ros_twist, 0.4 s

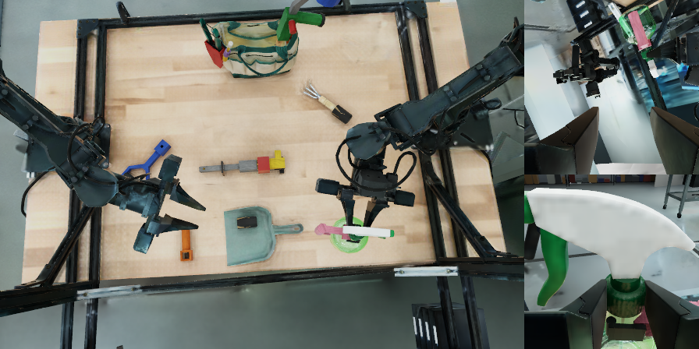R -272 -180 215, -94 21 -26, 21 98 1, 25. L -233 137 257, -36 -90 -23, 83 -42 37, 34. Camera -319 11 986, 22 -1 -98, -6 -100 -1

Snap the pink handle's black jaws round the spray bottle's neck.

right_twist: {linear: {x: -0.002, y: -0.073, z: -0.196}, angular: {x: -0.04, y: 0.03, z: -0.04}}
right_gripper: {position: 0.000}
left_twist: {linear: {x: -0.006, y: 0.103, z: -0.148}, angular: {x: 0.84, y: -0.85, z: -0.27}}
left_gripper: {position: 0.035}
